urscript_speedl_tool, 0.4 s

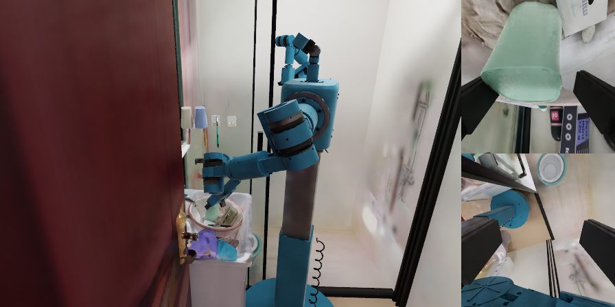R 322 236 1615, -2 100 -4, 40 5 92, 72. L -100 775 1320, -50 76 40, -62 1 -78, 72. Camera 795, 0 34 94, 100 0 0

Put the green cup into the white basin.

speedl(in_tool([0.000, 0.000, 0.000, 0.00, 0.00, 0.00]), a=5) # right
rq_move(0) # right
speedl(in_tool([-0.009, 0.000, -0.009, -0.01, 0.00, 0.01]), a=5) # left
rq_move(2) # left
